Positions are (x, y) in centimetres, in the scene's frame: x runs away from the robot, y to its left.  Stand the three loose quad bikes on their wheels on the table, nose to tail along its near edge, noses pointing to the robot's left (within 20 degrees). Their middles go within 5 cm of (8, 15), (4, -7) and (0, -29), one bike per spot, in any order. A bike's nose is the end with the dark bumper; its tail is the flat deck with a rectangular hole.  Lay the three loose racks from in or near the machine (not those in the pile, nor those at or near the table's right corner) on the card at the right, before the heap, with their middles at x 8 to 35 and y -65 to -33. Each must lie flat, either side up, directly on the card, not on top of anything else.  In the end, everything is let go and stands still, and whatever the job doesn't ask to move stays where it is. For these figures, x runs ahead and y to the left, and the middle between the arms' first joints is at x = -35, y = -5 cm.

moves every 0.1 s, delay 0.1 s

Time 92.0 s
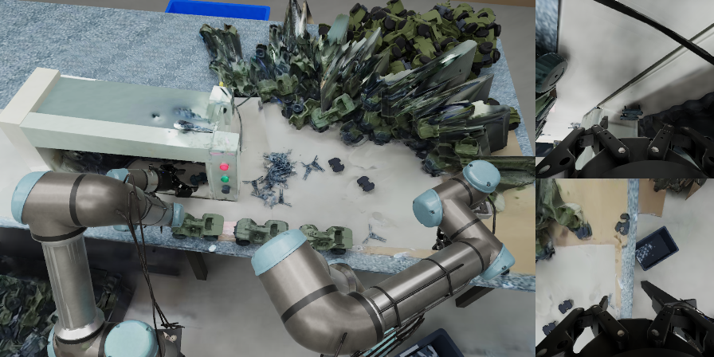C558 R620762368500600499493499400087 L432807445560567544440500580088

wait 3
L502502503500498500500
L504504506
L504504506500497500500
L504505507500497500495
L505506507500497500495
L505506507500497500495
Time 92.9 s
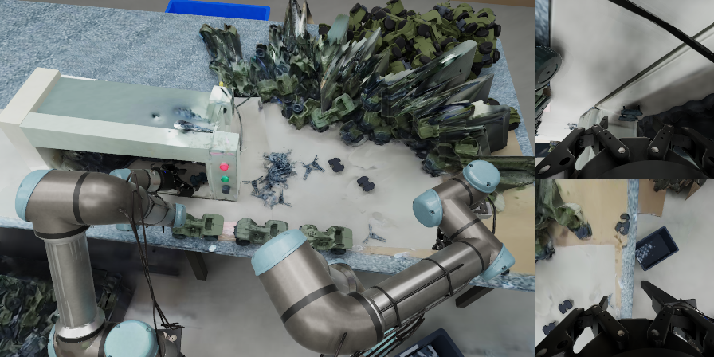C558 R620762368500600499493499400087 L433809446559567545438500579088

L505506506500497500490
L505506506500498500494
L504505505
L504505505
L504505504
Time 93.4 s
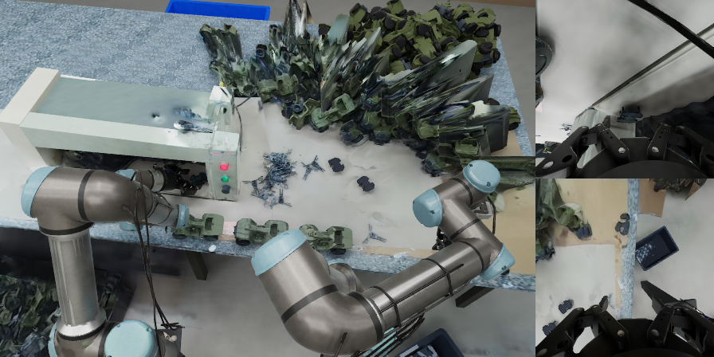C558 R620762368500600499493499400087 L434810448558567547437500577079

L504505503
L503504503
L503503502
L503503502
L503503502
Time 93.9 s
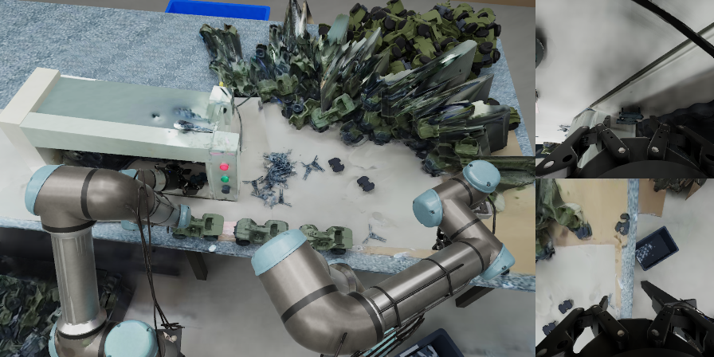C558 R620762368500600499493499400087 L435812449557567547436500577079

L502503502
L502503502
L502503502
L502503502
L502502502
